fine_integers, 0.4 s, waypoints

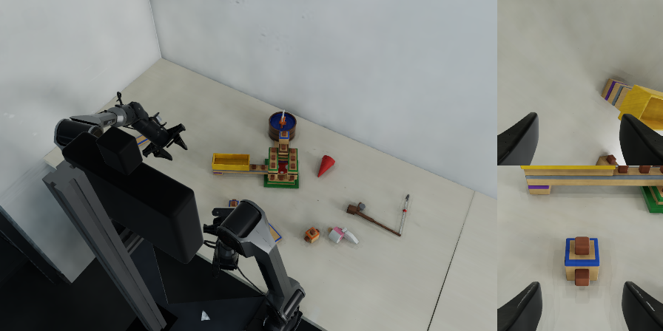R 181 -11 48, 75 43 -50, 49 -87 -1, 57. L 266 268 112, 30 -39 -87, 69 -54 48, 56. Camera -346 -411 1176, 51 33 -79, 53 -85 -1
18136,-1085,4839,-24316,-6350,-14017,5702,26629,26780,11198,23860,11148,1519,5646

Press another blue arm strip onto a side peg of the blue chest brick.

18117,-992,4889,-24309,-6303,-14025,5764,26567,31332,11058,20110,16926,931,5718
